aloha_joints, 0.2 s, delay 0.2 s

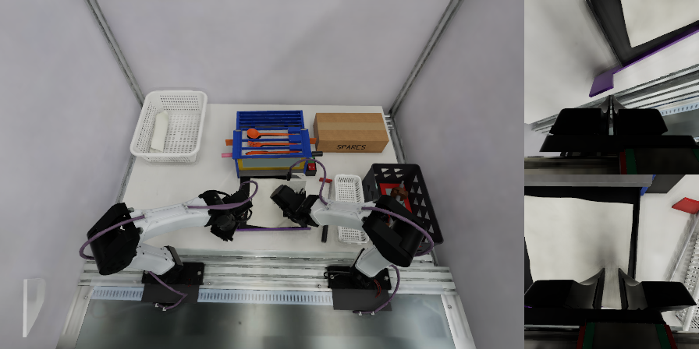R joints 53 90 43 -16 31 43, 241 -95 29, 65 1 -76, 5 -100 3, 25. L joints -55 79 44 -48 -6 -28, 117 137 45, 15 -6 -99, -45 -89 -1, 0. Camera -171 2 960, 51 2 -86, 3 -100 0
[-0.964, 1.380, 0.774, -0.842, -0.096, -0.481, 0.00, 0.929, 1.569, 0.746, -0.277, 0.548, 0.744, 0.29]

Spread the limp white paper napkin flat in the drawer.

[-0.964, 1.380, 0.774, -0.842, -0.096, -0.481, 0.00, 0.883, 1.395, 0.816, -0.486, 0.545, 0.701, 0.29]
